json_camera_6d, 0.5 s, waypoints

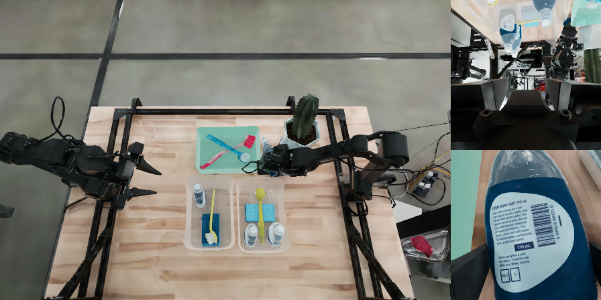R 193 60 1097, -15 0 99, 99 -6 15, 72. L -196 94 784, 88 31 37, 15 -91 39, 49. Camera 1043, 0 -42 -91
{"right": {"position": [0.193, 0.060, 1.097], "rotation": [-0.057, -0.998, -0.008, 0.988, -0.057, 0.146], "gripper": 0.072}, "left": {"position": [-0.196, 0.094, 0.784], "rotation": [-0.458, 0.290, 0.841, 0.151, -0.906, 0.394], "gripper": 0.049}}

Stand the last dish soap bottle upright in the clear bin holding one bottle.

{"right": {"position": [0.214, 0.053, 1.018], "rotation": [-0.182, -0.983, -0.013, 0.963, -0.181, 0.201], "gripper": 0.032}, "left": {"position": [-0.196, 0.094, 0.784], "rotation": [-0.458, 0.290, 0.841, 0.150, -0.907, 0.394], "gripper": 0.050}}
